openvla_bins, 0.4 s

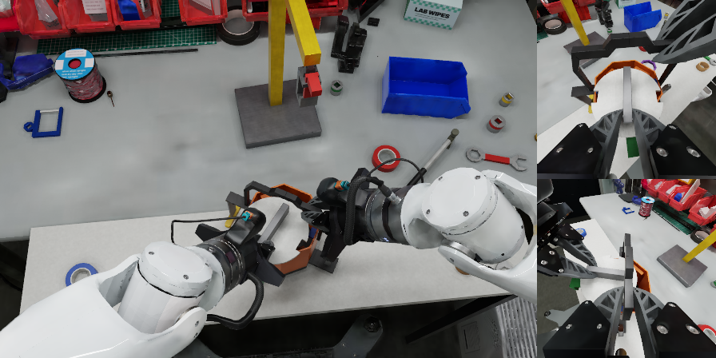R 63 50 754, -57 3 82, 45 -82 35, 9. L -9 105 777, 33 -9 94, 84 48 -25, 12. Camera 899, 0 -44 -90

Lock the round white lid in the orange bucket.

128 128 128 128 128 128 0 138 122 131 126 120 113 0
